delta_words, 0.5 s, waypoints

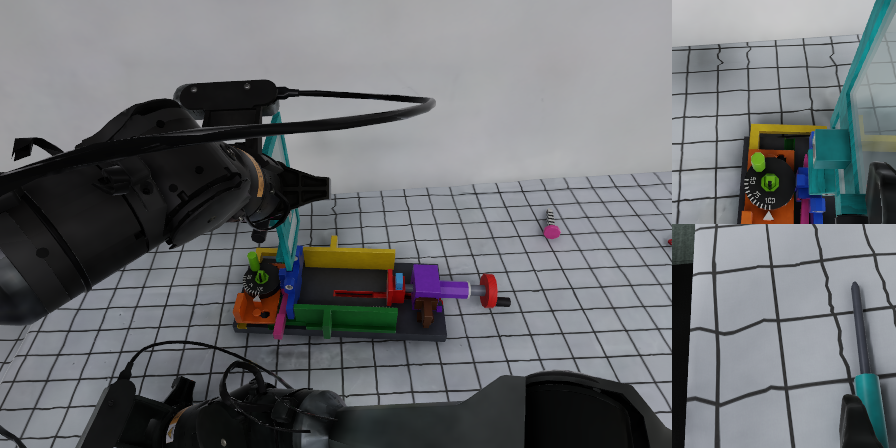R -256 528 141, -73 68 7, 10 0 99, 29. L -81 301 336, 7 71 70, 100 -4 -6, 7. Camera 577, -3 72 69, 100 4 0

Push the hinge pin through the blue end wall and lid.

R right 12 up 10 tipaway 0 open 1 L right 0 close 7
